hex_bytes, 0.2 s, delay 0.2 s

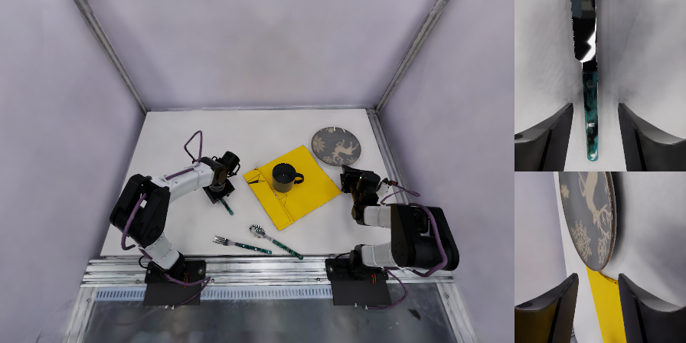R 332 794 466, 18 43 88, 4 89 -45, 38. L -156 833 380, -21 94 26, 80 1 60, 43. Camera 855, -2 86 51, 100 2 0

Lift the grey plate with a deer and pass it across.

80080080080080080094F7FA802802800800800880
